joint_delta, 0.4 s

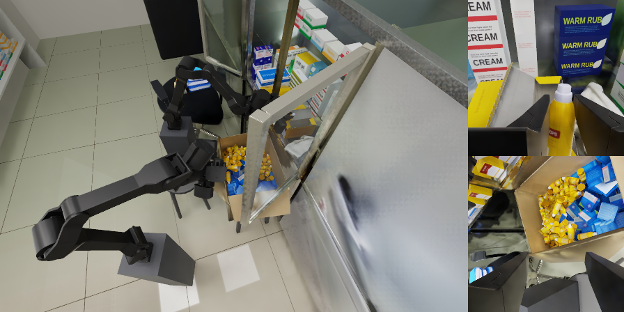R joints 38 73 60 -33 -14 56, 255 -51 201, 38 60 -70, -7 -74 -67, 44. L joints -11 115 66 32 -21 -6, 556 258 145, 95 19 -26, 19 -98 -1, 16. Camera 333 -430 824, -2 56 -83, 100 4 0

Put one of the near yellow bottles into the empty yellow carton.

L518617620507494504496
